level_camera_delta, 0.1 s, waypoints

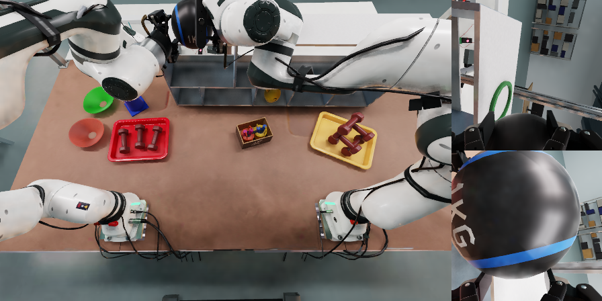R -47 418 613, -34 54 77, 9 -80 60, 68. L -187 415 605, 16 24 96, -15 -95 26, 68. Camera 935, -1 94 35, 100 1 0

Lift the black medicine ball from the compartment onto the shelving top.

R462478546499493508499 L546473558502503496499
